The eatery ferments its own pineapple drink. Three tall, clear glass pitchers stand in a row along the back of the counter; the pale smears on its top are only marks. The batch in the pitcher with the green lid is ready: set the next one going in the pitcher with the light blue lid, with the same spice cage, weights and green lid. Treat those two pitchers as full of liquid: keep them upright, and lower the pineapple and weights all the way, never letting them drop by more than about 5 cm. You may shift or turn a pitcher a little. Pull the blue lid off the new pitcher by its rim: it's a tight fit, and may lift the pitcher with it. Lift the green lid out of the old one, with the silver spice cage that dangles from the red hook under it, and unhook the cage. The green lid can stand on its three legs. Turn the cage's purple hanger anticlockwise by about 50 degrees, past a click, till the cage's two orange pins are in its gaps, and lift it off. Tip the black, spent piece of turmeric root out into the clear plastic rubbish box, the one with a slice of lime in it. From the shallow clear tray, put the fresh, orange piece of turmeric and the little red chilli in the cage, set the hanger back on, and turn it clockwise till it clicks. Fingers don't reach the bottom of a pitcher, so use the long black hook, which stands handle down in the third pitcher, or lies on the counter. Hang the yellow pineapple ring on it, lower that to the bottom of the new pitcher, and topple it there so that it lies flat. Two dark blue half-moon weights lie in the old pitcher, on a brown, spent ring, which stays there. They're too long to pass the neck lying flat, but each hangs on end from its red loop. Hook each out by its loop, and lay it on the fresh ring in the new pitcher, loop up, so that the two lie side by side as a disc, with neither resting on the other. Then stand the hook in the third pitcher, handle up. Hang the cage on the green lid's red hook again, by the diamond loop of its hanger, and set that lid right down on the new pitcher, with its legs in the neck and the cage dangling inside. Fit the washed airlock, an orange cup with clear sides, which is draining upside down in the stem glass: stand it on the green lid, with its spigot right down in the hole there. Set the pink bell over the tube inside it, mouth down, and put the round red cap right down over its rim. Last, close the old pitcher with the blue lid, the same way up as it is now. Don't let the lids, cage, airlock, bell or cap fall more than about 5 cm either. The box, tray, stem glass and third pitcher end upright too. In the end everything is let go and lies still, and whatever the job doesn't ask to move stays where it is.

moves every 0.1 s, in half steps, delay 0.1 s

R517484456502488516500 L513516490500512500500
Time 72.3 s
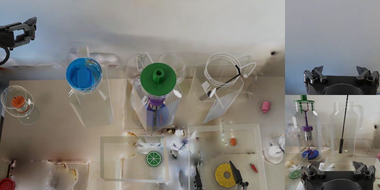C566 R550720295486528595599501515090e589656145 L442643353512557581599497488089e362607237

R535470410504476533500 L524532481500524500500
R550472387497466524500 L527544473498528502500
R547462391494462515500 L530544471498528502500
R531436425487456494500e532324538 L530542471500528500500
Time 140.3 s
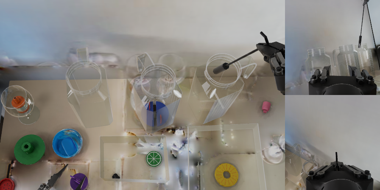C566 R551618320470564570587487548004e583563176 L469695286557482580582517446049e365653187

R464446445506482519497 L541420545542520505500
R439490436504474535497e527546457 L545424546541524507500
R432520427499470544497e530546465 L549428546539526511494
R436524426497470544497 L549432546537526513494
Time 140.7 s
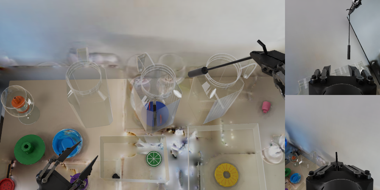C566 R543610309451556566580499560004e584570167 L478679295570464562572537441048e367665192

R434522428499470544497 L551432544537526513492
R430522425499468544497e556556487 L553432545537528513495
R457512455499480526497e527528493 L529456528521516507500
R490504487499496510497 L505482513508504501500
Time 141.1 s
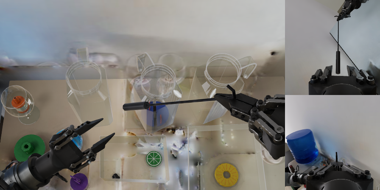C566 R530614295425539553563520575004e593579163 L488667303583459538556557440040e369675205

hold
hold
hold
hold
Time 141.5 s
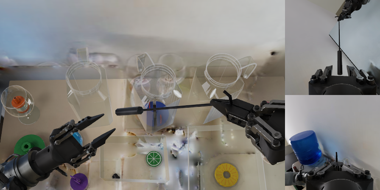C566 R530615294423538552562522575004e594580163 L489666304583459537555558440040e370677208

hold
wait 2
L527484511500500500490
L554470523502500502490
L554464519502500500493
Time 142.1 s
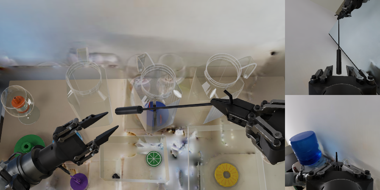C566 R530614294423537552562522575004e594580163 L492665306583459537555558440035e371679209

L543470513
L521484507502502498475
L506492501502502498475
L500502502500500500484
